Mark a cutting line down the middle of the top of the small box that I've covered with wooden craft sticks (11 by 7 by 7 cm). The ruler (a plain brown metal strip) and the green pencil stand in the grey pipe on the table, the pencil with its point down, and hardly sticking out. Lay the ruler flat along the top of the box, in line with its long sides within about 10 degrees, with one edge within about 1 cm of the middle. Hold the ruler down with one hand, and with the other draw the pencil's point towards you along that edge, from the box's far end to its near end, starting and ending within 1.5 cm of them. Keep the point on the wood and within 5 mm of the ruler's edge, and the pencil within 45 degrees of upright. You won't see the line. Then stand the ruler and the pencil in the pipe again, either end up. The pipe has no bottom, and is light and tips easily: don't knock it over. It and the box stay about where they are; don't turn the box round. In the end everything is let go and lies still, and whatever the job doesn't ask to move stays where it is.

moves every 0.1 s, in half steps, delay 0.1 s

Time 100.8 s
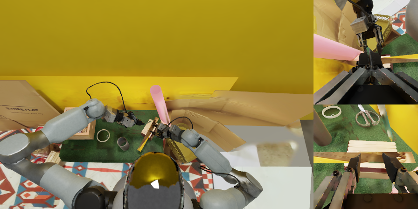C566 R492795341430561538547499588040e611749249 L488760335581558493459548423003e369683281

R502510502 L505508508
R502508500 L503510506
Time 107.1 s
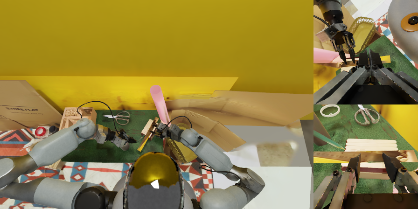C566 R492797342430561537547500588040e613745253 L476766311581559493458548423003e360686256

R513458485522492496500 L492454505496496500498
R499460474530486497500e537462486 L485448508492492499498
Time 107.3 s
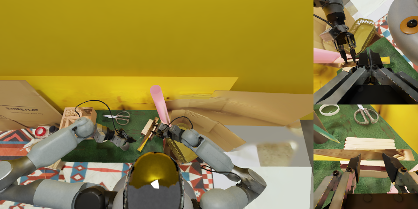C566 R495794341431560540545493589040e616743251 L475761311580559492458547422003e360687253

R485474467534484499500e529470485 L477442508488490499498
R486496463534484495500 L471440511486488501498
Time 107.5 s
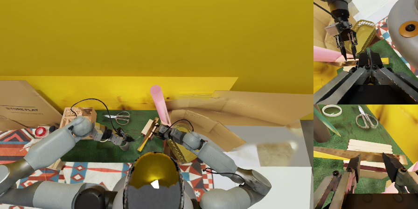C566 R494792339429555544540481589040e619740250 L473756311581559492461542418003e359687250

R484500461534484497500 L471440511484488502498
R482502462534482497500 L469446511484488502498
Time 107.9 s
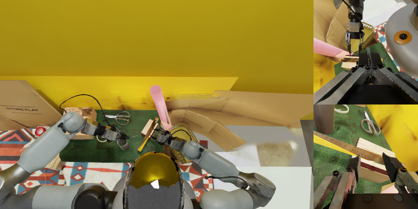C566 R492793333426546549529456585040e621738246 L467745312580559491468530410003e359689244

R484506459534484497500 L465466514484486500498
R486504465534484497495 L465476514484486502498
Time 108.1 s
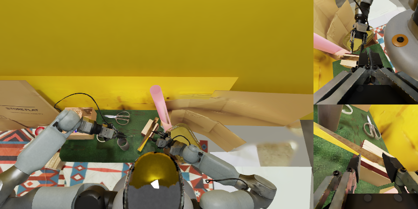C566 R490793329424540551524444580037e622737244 L464742312581558491472524407003e359689242

R488508463532484495500 L465482514484486502498
R489506467534484495500 L465490512484486502498
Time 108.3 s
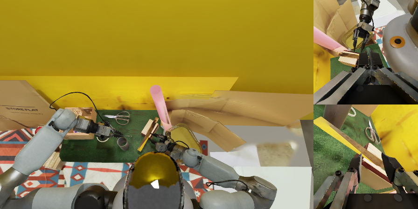C566 R489794326422536551518434573035e622737243 L460740313581558490476518405003e359690241

R486506465534484497500e496508480 L465496512484486502498
R488508465534486497500e494512481 L465500512484486502498
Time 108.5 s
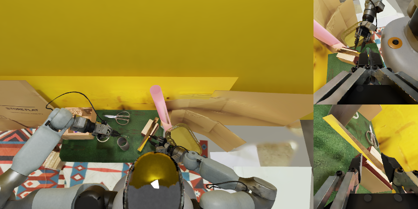C566 R488795323419530551512425565035e622738241 L457740313581558490480512403003e359690239

R489508467534486497500 L465500512482486502498
R487506467534484497500 L465500512482486500498
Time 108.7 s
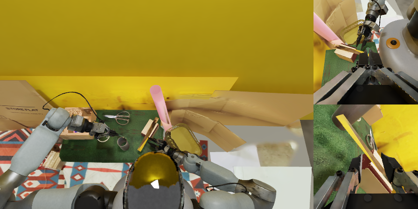C566 R487796320417525550508416554035e622738240 L454740314581558490484505401003e359690239

R487508467534484497500 L465500512482486500498
R487506467534484497500 L477500510490492501498
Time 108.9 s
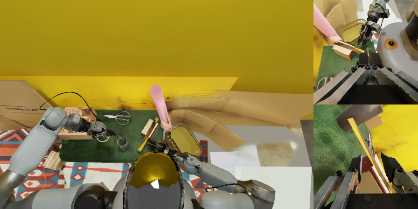C566 R486796317415520549504410543035e621739240 L450741315581558490489498401003e359691238

R487508467534486495500 L491498507
R487506471530486495495 L498498504
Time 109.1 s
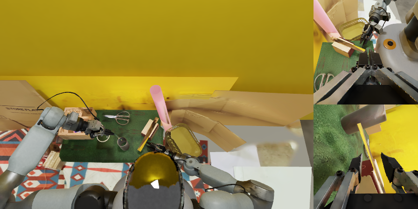C566 R485797314413515546499405531035e621740240 L449741315581558490490497401003e359691238

R487506475524488498495 L500498504
R492502483520490498500 L500498504
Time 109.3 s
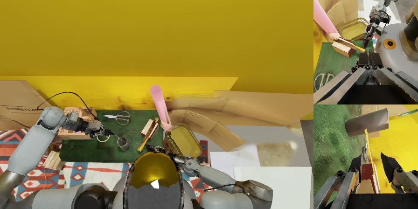C566 R484798311411513543497403522031e620741240 L449741315581558490490497401003e359691238

R495500490512496499500 L498498504
R495498494510496499500 L498498504
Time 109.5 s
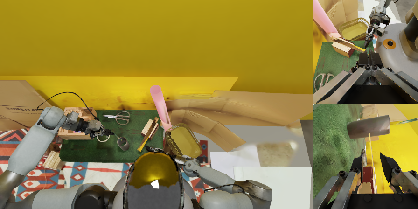C566 R484799310410511542496402517030e620741240 L449741315581558490490497401003e359691238

R491496489512494501500 L500498504
R493498489514494501500 L500498504
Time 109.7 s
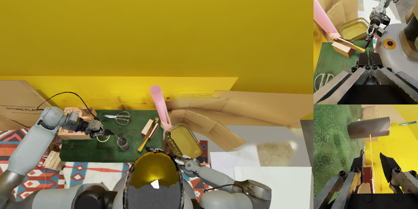C566 R484799308409510541495401513030e619741240 L449741315581558490490497401003e359691238

R493500491514494499500 L500498504
R493500491514494499500 L499498506
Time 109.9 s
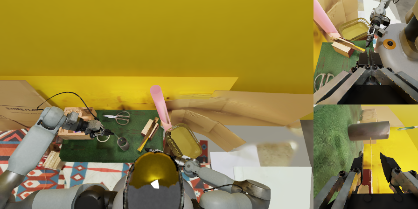C566 R483800307409508540494400508030e619742240 L449741315581558490490497401003e359691238

R493496495510496499500 L499498506
R496496498 L500500504
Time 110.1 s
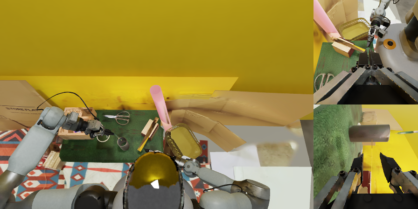C566 R483800306408507539494400504030e619742241 L449741315581558490490497401003e359691238

R498494502
R498494502
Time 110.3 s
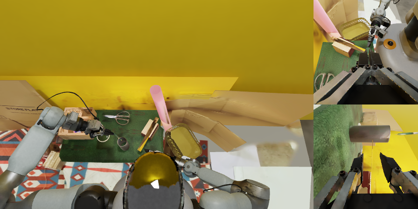C566 R483799306408507538494400503030e619742241 L449741316581558490490497401003e359691238

R498494500
R496494500
R496494500
R498496500
R498496500
R498496500
R498496500
R498494500
R498496500
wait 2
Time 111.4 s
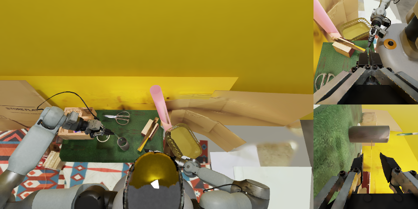C566 R483799306408507538494400503030e618743241 L449741316581558490490497401003e359690238

hold
R486500518 L496528500500500496498
R473500535 L494558501499500494498
R477498532 L494556497
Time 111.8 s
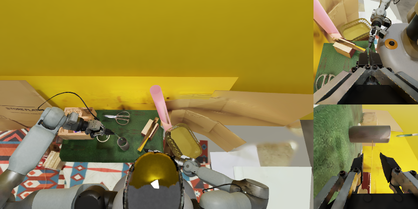C566 R480800309408507538494400503030e617744242 L449746316582556490489499401003e359690239

R483500530500500500490 L494554497496498496498
R481504530498500500490 L494564499497500494498
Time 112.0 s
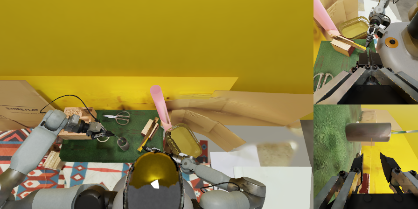C566 R478800311408507538493400504028e615746244 L449750316583555491490499401003e359689240

R485498528500500502492 L493556495
R493498515500500500477 L494554497498500496498
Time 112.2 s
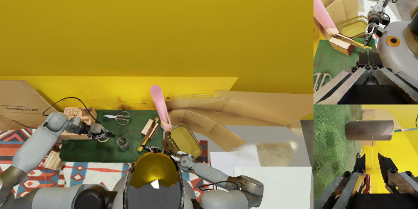C566 R476799314408507538494400503021e614747246 L448757316584553490490497401003e359689242

R501502506500500500479 L494564499499500494498
R500498502500500500487 L492556497
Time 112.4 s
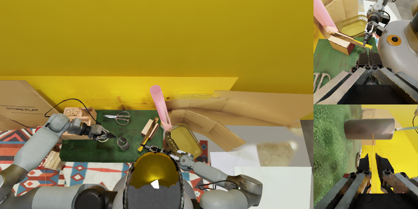C566 R476800315408507538494400504002e614747246 L448762316585551490489498401003e359688245

R492476497 L492552497496498496498
R483454490498500500500 L494556501499498494498
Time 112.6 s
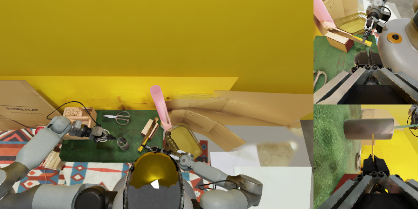C566 R476799314408508538493400504002e614746246 L447766316586550490489498401003e359688248

R481430492489498507500 L491560495497500494498
R486420499479498510499 L492548497
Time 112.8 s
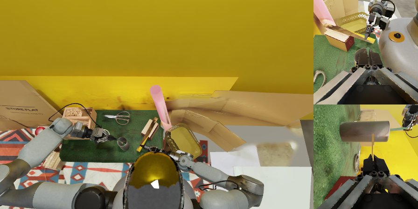C566 R474793313407508537495400508002e615745246 L447772316587548490489498401003e360687252

R492444503486498505499 L494530499
R492442503485496508499 L494524497498498498498
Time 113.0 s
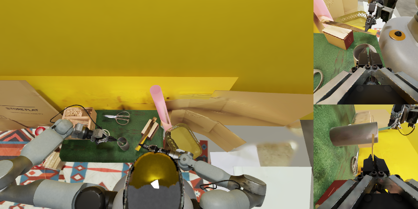C566 R473787313407508536497401514002e617743246 L446776316587547489489498401003e360687255

R492436505473496509499 L496526496499498494498
R493438509481496508499 L495526494
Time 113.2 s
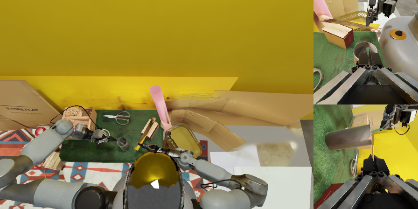C566 R472782313406509534499403525002e618742247 L446778316589545490490498401003e360687257

R492434505483496510499e506494499 L496514496498500500522
R492432505475496511499e506492499 L498502500500500500522
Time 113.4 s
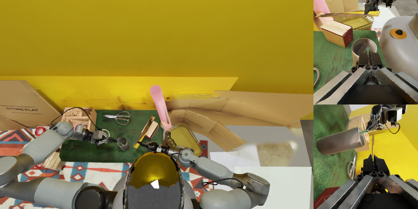C566 R472777314406509532501405531002e618741247 L446779315589545490490498401005e361687258

R492440505481496508499 L500500498500500500518
R492440503481496508499 L480490500500500500508
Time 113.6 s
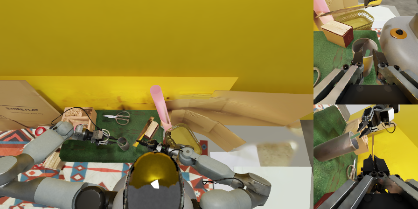C566 R471770314405508530504408539002e619740248 L446779315589545490490498401022e361687258

R492432505473496511499 L458480502
R492440505483496508499 L461484508
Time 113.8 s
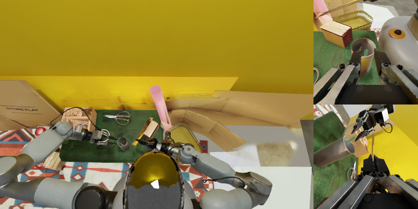C566 R470764314404508528507413549002e619739249 L442777315589545489489498401024e360687256

R490442505481494508499 L451476509500498502516
R486436505469494511499 L434462507500500500516
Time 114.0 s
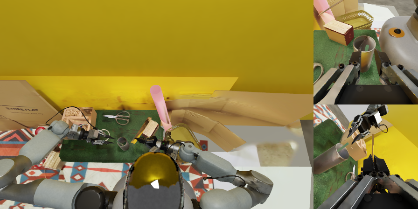C566 R469760314404508525508417556002e620738251 L439775315589545489489497401027e360687254

R483424510469494511499 L415452517502498500532
R479428508469494511499 L411452515500498502524
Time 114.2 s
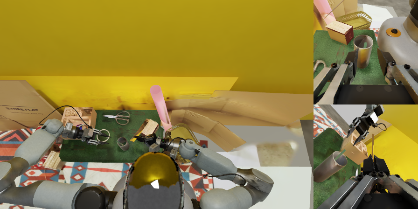C566 R468752315403507522510426566002e619738253 L431771316589545489489497401043e359687251

R477434508469494513499e482514522 L445470512500498502516
R475440509467494513499e478520520 L481492506502498500506
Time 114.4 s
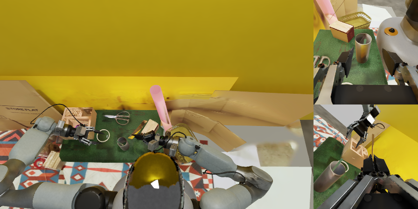C566 R466746316402505519511434575002e618738256 L424767318588545490490498401058e359687249

R473444511467496513499
R473450511467494511499
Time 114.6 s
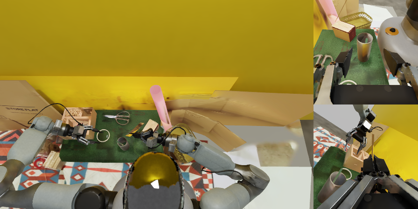C566 R463740317402503517513445583002e615740258 L424767318589545490489498401059e359687249

R471456509467494511499
R469460513467496511499
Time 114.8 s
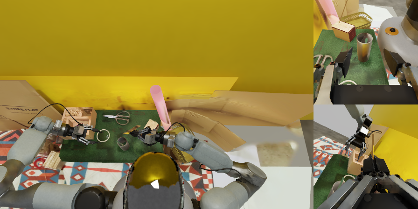C566 R460735318401501515513457589002e613742261 L424767318589545490489498401059e359687249

R467466511467494511499
R465466512467494511499
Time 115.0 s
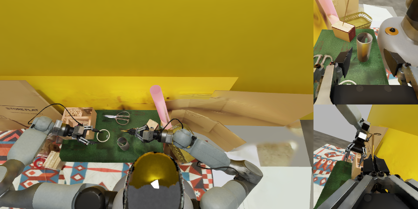C566 R457732318401499512512469594002e610743264 L424767318589545490489498401059e359687249

R469470513469496511499
R475474509475496511499e465526512
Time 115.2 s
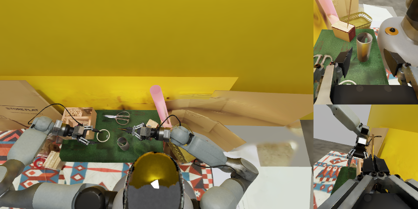C566 R453728319401496511512481598002e606746266 L424767318589545490489498401059e359687249

R479482508479496508499e469522507
R488490505486498505499
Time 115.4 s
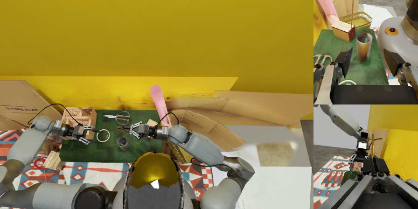C566 R451726320401494510511489599002e603747267 L424767318589545490489498401059e359687249

R490492505490498503499
R490490503488498503499
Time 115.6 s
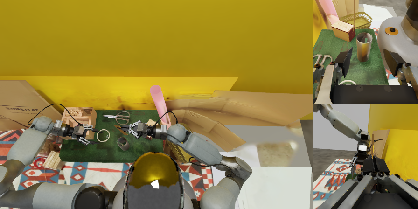C566 R450726320401494510510492599002e602748268 L424767318589545490490498401059e359687249

R488488503488498503499
R490488505490500503499
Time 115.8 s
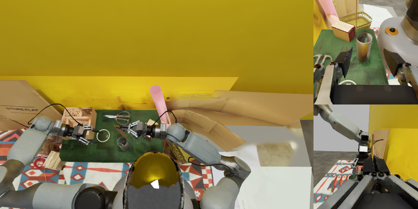C566 R449725320401493509509497600002e601749269 L424767318589545490490498401059e359687249

R493488507490500505499
R492488505490498505499
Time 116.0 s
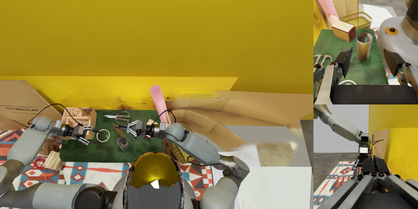C566 R448724321401492509509500600002e599750269 L424767318589545490490498401059e359687249

R492492503490498503499
R494496503
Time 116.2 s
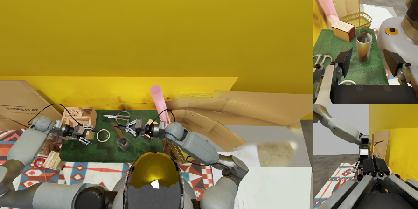C566 R447723321401491509508504600002e599750270 L424767318589545490490498401059e359687249

R498496502
hold
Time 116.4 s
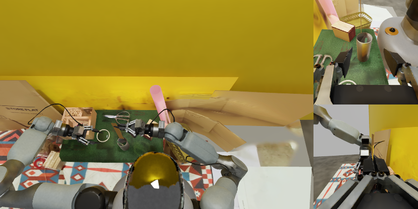C566 R447723321401491509508504600002e598750270 L424767318589545490490498401059e359687249

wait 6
R500530500
R498560500498502500499
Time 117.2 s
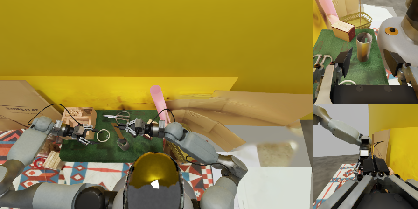C566 R447723322401490509509504600002e598751269 L424767318589545490490498401059e359687249

R498584500
R500584502494500501499
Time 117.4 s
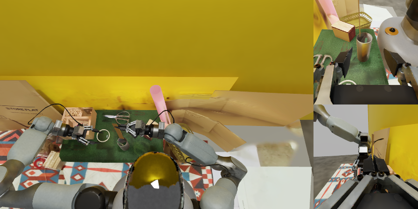C566 R447731322401490510509505599002e598752267 L424767318589545490490498401059e359687249

R500560502
R498562502
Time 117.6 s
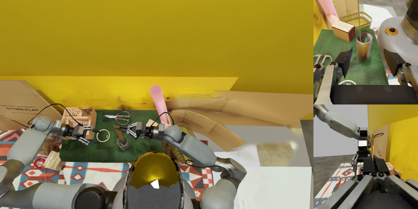C566 R447738323401490510509507599002e597753266 L424767318589545490490498401059e359687249

R498566502496500500499
R500564502494500499499e486518479
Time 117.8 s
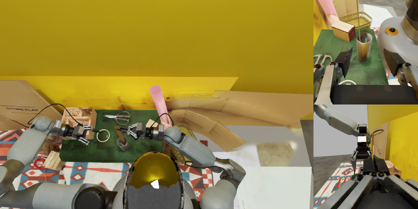C566 R447743323401489510509507599002e596755264 L424767318589545490490498401059e359687249

R500564502494500499499e484520480
R501566506
